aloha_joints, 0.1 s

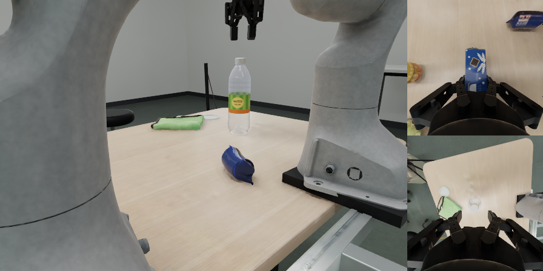R joints -13 -32 -3 -152 -2 121 38, 351 -355 286, 1 0 -100, -99 13 -1, 66. L joints 0 9 27 -154 -44 142 114, 320 369 44, 0 -41 -91, -100 2 -1, 47. Camera -239 281 256, 74 -61 -29, -64 -77 -1
[0.006, 0.155, 0.466, -2.693, -0.769, 2.480, 1.985, 0.56, -0.227, -0.562, -0.057, -2.656, -0.036, 2.105, 0.656, 0.78]

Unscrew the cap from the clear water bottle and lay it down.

[0.009, 0.172, 0.463, -2.687, -0.775, 2.468, 1.991, 0.56, -0.219, -0.537, -0.057, -2.648, -0.033, 2.112, 0.643, 0.78]
